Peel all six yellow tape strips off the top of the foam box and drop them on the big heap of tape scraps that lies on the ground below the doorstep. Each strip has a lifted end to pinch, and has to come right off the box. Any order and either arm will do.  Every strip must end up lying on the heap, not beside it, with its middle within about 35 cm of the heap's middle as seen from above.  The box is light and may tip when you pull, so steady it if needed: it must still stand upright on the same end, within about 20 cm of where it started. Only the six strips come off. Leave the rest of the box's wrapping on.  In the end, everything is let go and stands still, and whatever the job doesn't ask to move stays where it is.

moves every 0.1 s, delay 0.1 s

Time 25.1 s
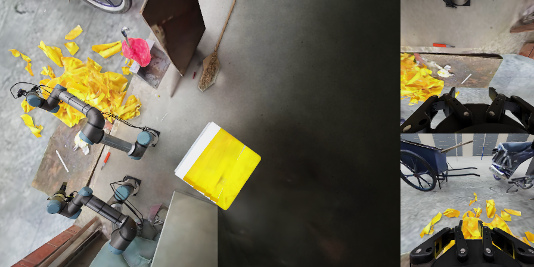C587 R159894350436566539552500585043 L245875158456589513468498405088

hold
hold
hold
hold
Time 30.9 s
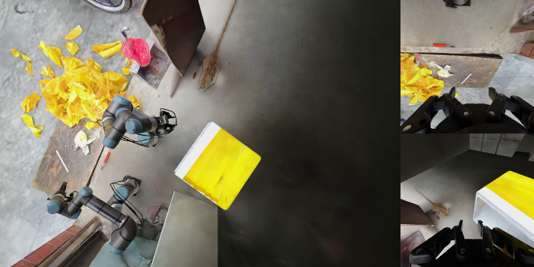C587 R466803279556581516522504403043 L245875158456589513468498405088

R512493374514542494500
R501498373515540494500
R493503373515538494500
R485507374516537494500
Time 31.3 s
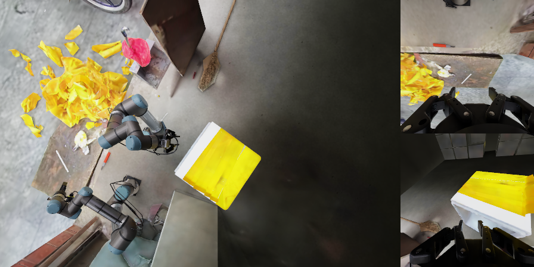C587 R470801248563577504488515402043 L245875158456589513468498405088

R480510376516535494500
R478510387514532494500
R478511397513529494500
R482509419511523495500
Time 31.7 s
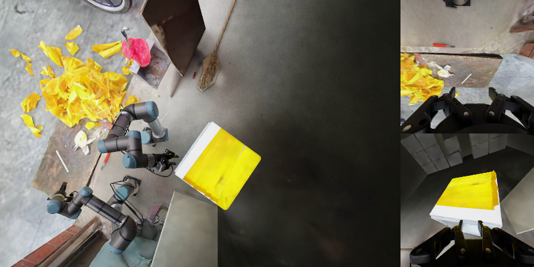C587 R467803219567574495461529412043 L245875158456589513468498405088

R485507437508518496500
R490505459505512498500
R494502475503507499500
R497501487502504499500
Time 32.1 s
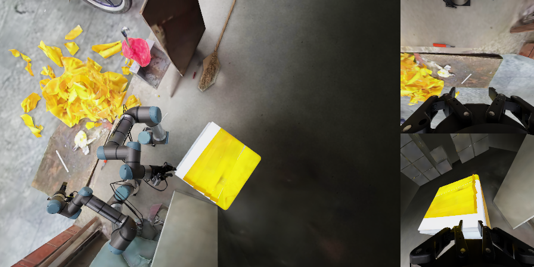C587 R464805203568573490449536422043 L245875158456589513468498405088

R498500494
R499500497
hold
hold
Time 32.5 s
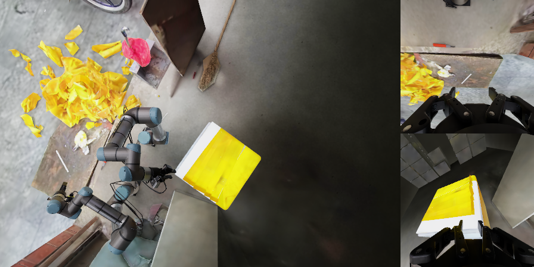C587 R463805200568573489447537424043 L245875158456589513468498405088

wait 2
R505502498
R511505495
R525513489
R537520484
R544526482
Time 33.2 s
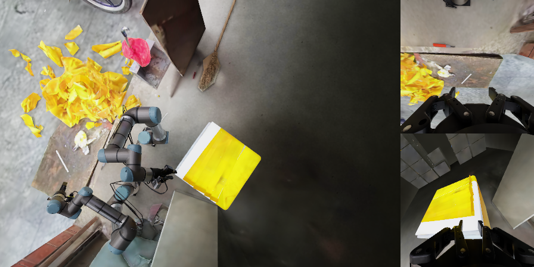C587 R465807198568573489447538424043 L245875158456589513468498405088

R549530481
R549533483
R548535485
R541533489
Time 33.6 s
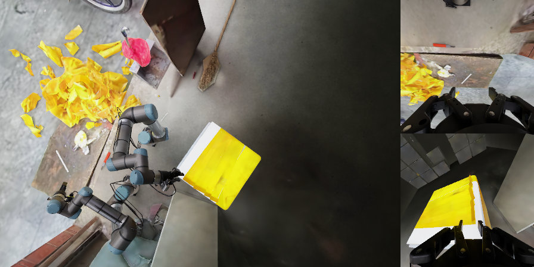C587 R475812194568573489447538424043 L245875158456589513468498405088

R535530492
R524521495500500500460
R515514498500500500460
R508508499500500500460
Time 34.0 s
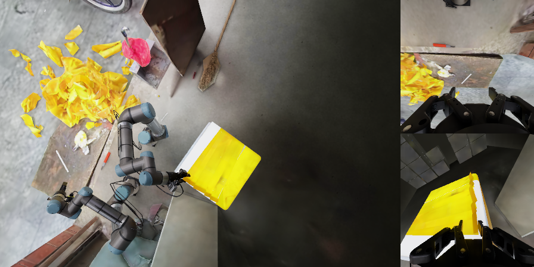C587 R485820191568573489447538424043 L245875158456589513468498405088

R504504500
R502502500499500501469
R501501500499500501484
R501500500499500501494
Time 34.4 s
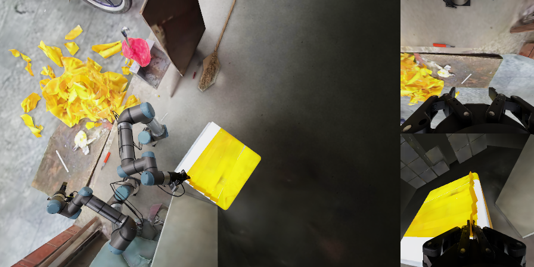C587 R486822191568573489447538424006 L245875158456589513468498405088

R500500500500500500494
R500499500500500500494
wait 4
R504495507499499499494
R508491514498498498494
R517481529495496497494
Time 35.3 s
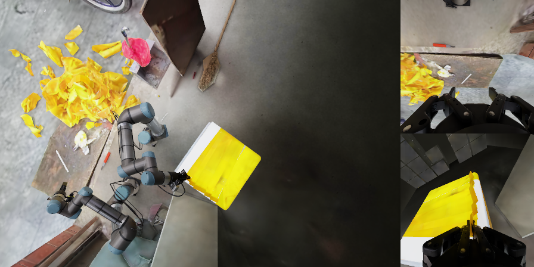C587 R486822192568573488447537424006 L245875158456589513468498405088

R525473543492495495494
R533464556490493494494
R538459565489492493494
R541455571488491492494
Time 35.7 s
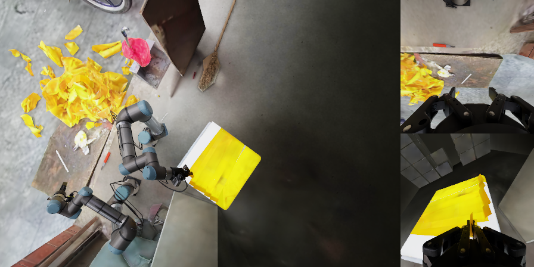C587 R492816200570570487451535420006 L245875158456589513468498405088

R542453574488491492494
R543452575487491492495
R543451576487491492495
R544452576487491492495
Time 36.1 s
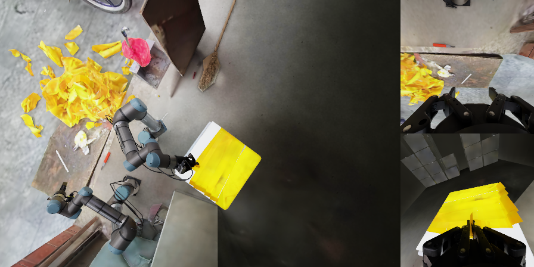C587 R500807215575565486458530414005 L245875158456589513468498405088

R544451576487490491495
R544451577487490491495
R544451577488490491495
R544451578488490491495
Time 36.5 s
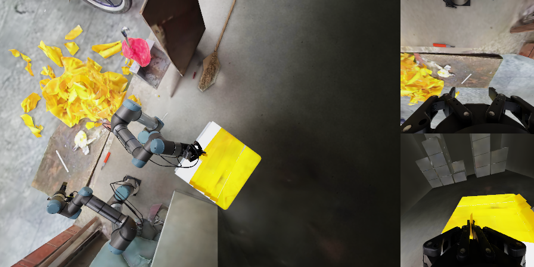C587 R512794235581557486468522408005 L245875158456589513468498405088

R543451578488490491495
R539452580488490491495
R534453582488489492495
R525454585488487492495
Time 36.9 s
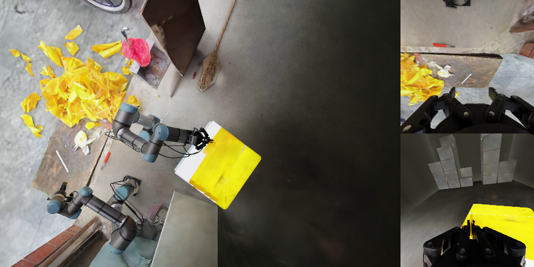C587 R522782254586550487477514404005 L245875158456589513468498405088

R516456588489485492495
R501459590490483493495
R489463591491481493495
R473469589493480495495
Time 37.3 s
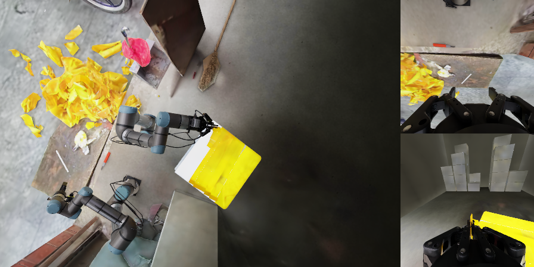C587 R527772275590543494490506401004 L245875158456589513468498405088

R461474586494478496495
R449480581495478497496
R439484577497477498496
R430488572498478499496
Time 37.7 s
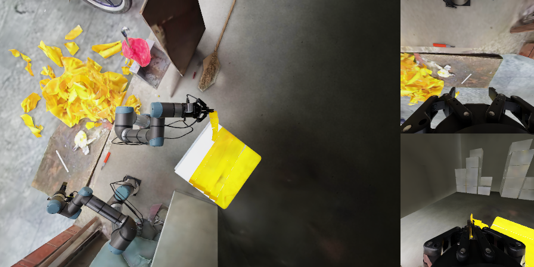C587 R519765295591540507507501400004 L245875158456589513468498405088

R426493568499478500496
R423495566499478500496
R421497564499478501496
R420498563500478501496
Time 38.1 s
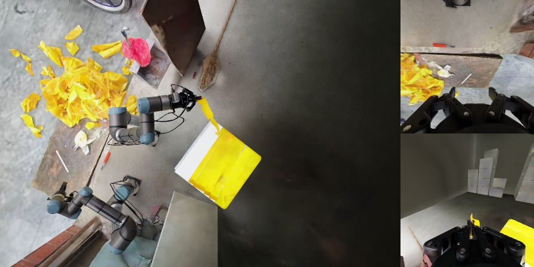C587 R502763312589540523525500403004 L245875158456589513468498405088

R420498563500478501496
R423498559500479501496
R427498556500480501497
R440499546500484500497
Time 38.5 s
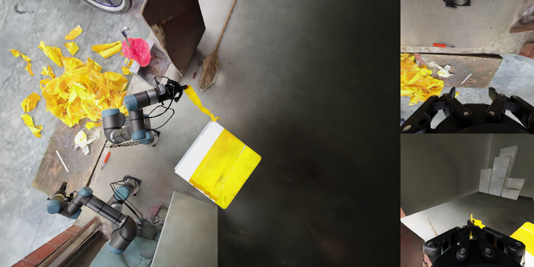C587 R485762325584540537540500409004 L245875158456589513468498405088

R452499537500487500497
R468500524500491500497
R480500515500494500497
R489500508500497500497
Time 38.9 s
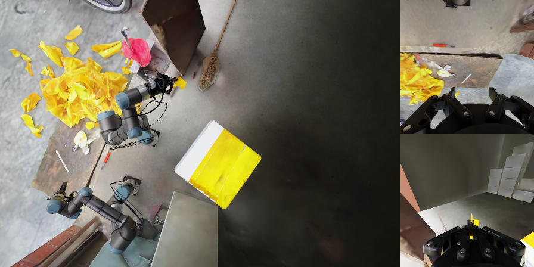C587 R471762336578540548553500415003 L245875158456589513468498405088

R494500504
R497500502
R498500501
hold
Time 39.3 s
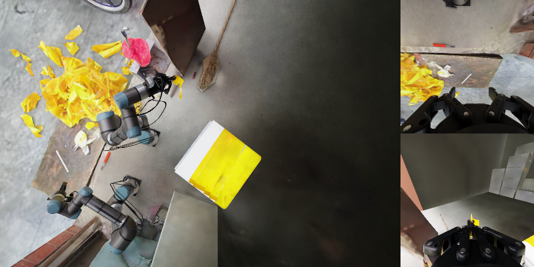C587 R469762337577540550554500416003 L245875158456589513468498405088

hold
hold
hold
hold
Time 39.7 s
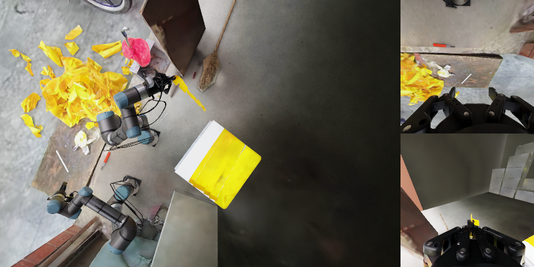C587 R468762337577540550554500416003 L245875158456589513468498405088

hold
hold
hold
hold
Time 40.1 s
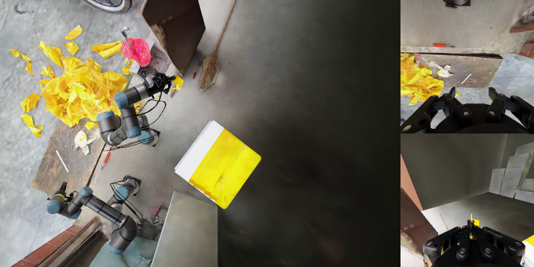C587 R468762337577540550554500416003 L245875158456589513468498405088

R493505503499498501497
R486509507498495502497
R469518515495490503497
R454525521494486504497
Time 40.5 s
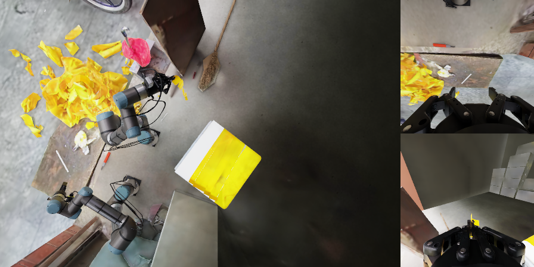C587 R467763338576541551555500417003 L245875158456589513468498405088

R435534529492481506497
R419542534490477507497
R407547537489474508497
R400550538488472508497
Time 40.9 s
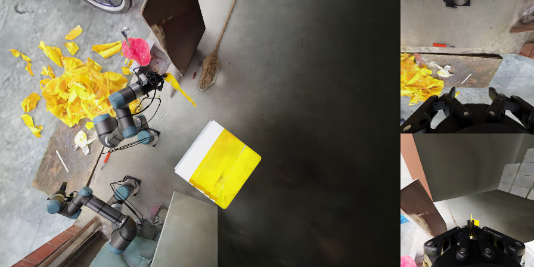C587 R453770344566548558567498426003 L245875158456589513468498405088

R395550537488471507497
R392550536489470507497
R390549533489470507497
R388549531490470506497
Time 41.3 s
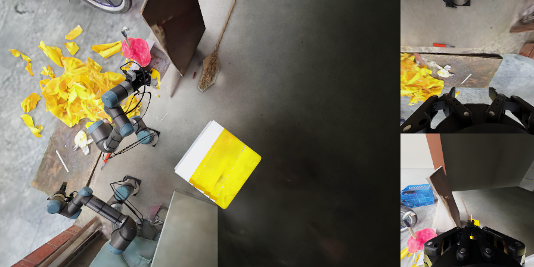C587 R428782353548557567583496444003 L245875158456589513468498405088

R387547527490471506497
R386546525491471505497
R385545522492472504497
R384544519493473504497
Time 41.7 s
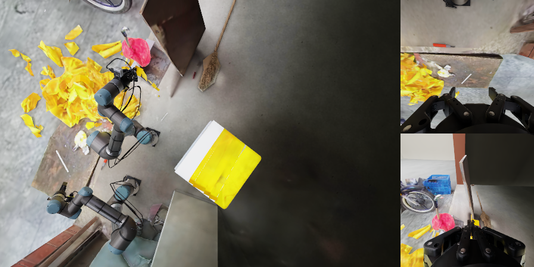C587 R401793361528565571594497466003 L245875158456589513468498405088

R383542516494474503497
R382540514494475503497
R381539512495476502497
R381538510496477502497
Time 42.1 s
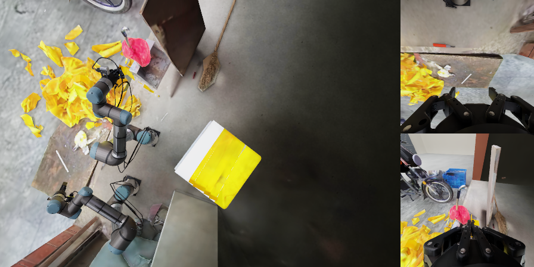C587 R373803365510569571599498488003 L245875158456589513468498405088

R380537507497477501497
R379536505497478501497
R379534502498478501497
R378533500499479500497
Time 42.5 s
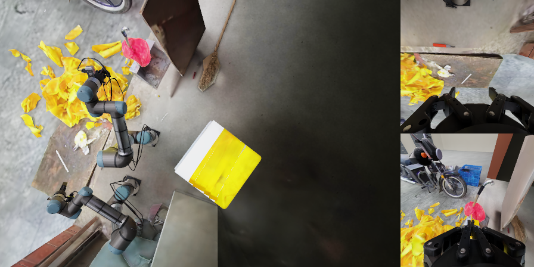C587 R345812367496571570600499507003 L245875158456589513468498405088

R378532498499479500497
R378532497500479500497
R378532497500479500497
R378531496500479500497
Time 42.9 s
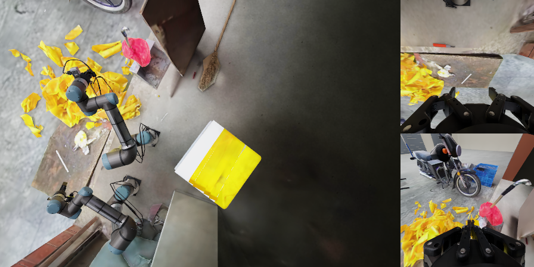C587 R316819367483572567597500524003 L245875158456589513468498405088

R378531496500480500497
R378531496500480500497
R378530496500480500497
R378530496500479500497
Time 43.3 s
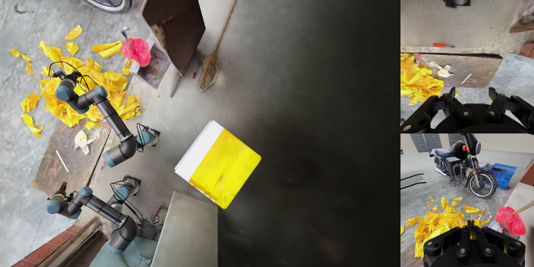C587 R287827366472572563591500541003 L245875158456589513468498405088

R378531496500479500497
R378531495500479500497
R379534495500480500497
R380536495500480500497
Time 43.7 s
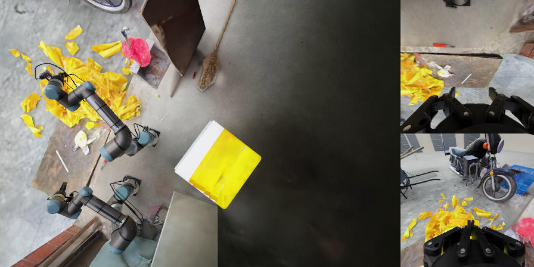C587 R261833365463572558584500554003 L245875158456589513468498405088

R382542494501482501497
R383546494501482501497
R387553494501484501497
R389558493501485502497
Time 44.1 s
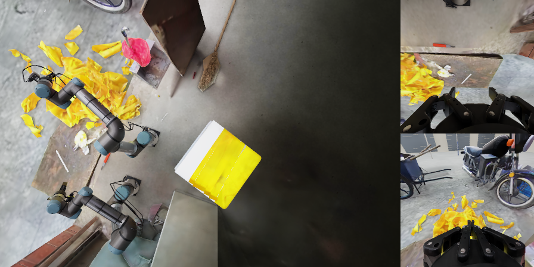C587 R229844363453572551573500568003 L245875158456589513468498405088

R393564493502487502497
R396569492502488502497
R400574491502490502497
R403578491502490503497
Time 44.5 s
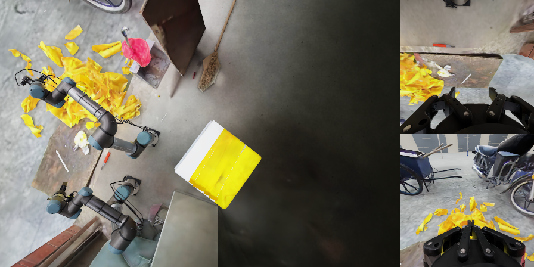C587 R203858361446570546565500576003 L245875158456589513468498405088

R406580491502491503497
R408582491502492503497
R417575491502493503497
R425569492502494503497
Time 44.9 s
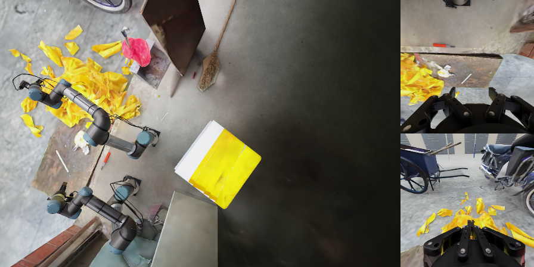C587 R181877359441568543559500580003 L245875158456589513468498405088

R441555494502495502497
R454543495501496502497
R470529497501497501540
R482518498501498500540
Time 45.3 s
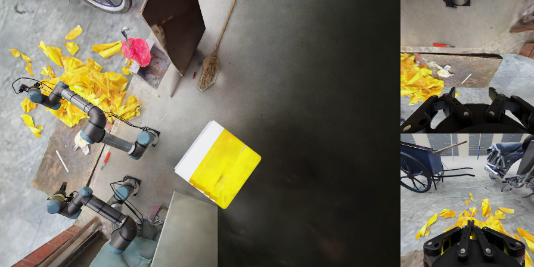C587 R165891357438567542556500583003 L245875158456589513468498405088

R490510499500499500540
R495505500500500500540
R497503500500500500529
R498502500500500500514
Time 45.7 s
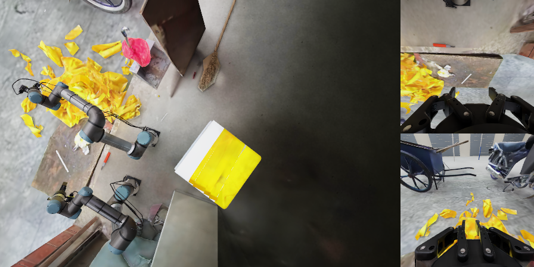C587 R162894357437566541555500584036 L245875158456589513468498405088

hold
hold
hold
hold
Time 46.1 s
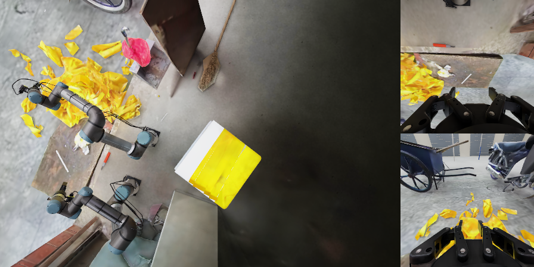C587 R162894357437566541555500584044 L245875158456589513468498405088

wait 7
R509497500500501500500
R519495500499503500500
R540490499498506499500
R558483499497509499500
R581477498496512499500
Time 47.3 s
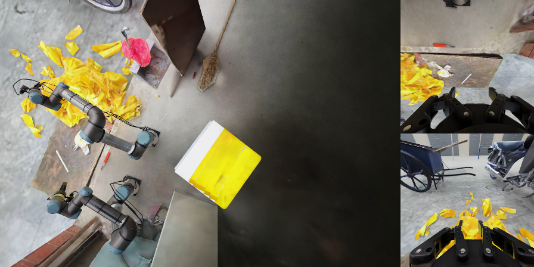C587 R166894357438567542556500583044 L245875158456589513468498405088

R598473497496514499500
R611470496495516498500
R619469495495517498500
R623468495495518498500
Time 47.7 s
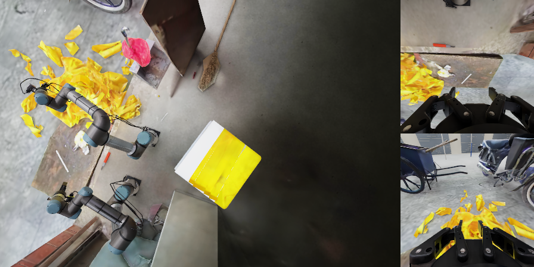C587 R187888356444569546565502576044 L245875158456589513468498405088

R625469495494518498500
R626469495494518498500
R626469494494518498500
R626469494494519498500
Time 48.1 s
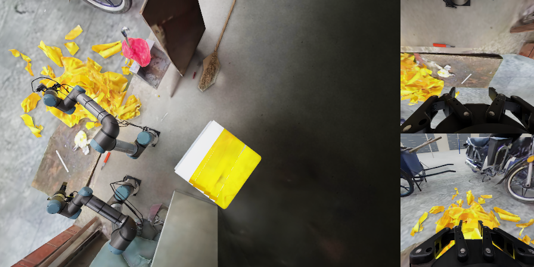C587 R216880356452572550576504565044 L245875158456589513468498405088

R626469494494519498500
R626469494494519498500
R626469493494519498500
R626469493494518498500
